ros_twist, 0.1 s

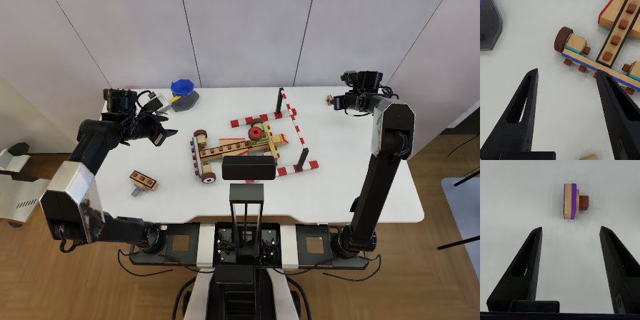R 520 -345 68, 67 19 -71, 23 -97 -4, 49. L 286 241 217, 57 -44 -69, -73 -65 -20, 48. Camera -173 1 859, 47 3 -88, 3 -100 -2

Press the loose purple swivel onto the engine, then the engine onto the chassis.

right_twist: {linear: {x: 0.017, y: 0.005, z: -0.057}, angular: {x: 0.10, y: 0.01, z: -0.01}}
right_gripper: {position: 0.048}
left_twist: {linear: {x: -0.002, y: -0.005, z: -0.010}, angular: {x: -0.02, y: -0.03, z: 0.01}}
left_gripper: {position: 0.049}
